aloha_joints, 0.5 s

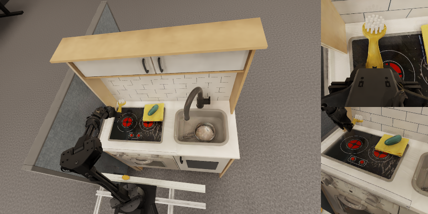R joints 32 15 21 -31 33 58, 345 160 68, 48 -4 -88, -7 -100 1, 28. Camera 10 -251 764, 47 24 -85, 15 -97 -19
[0.550, 0.254, 0.372, -0.538, 0.578, 1.016, 0.50]

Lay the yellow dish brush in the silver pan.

[0.328, 0.093, 0.527, -0.335, 0.535, 0.640, 0.00]
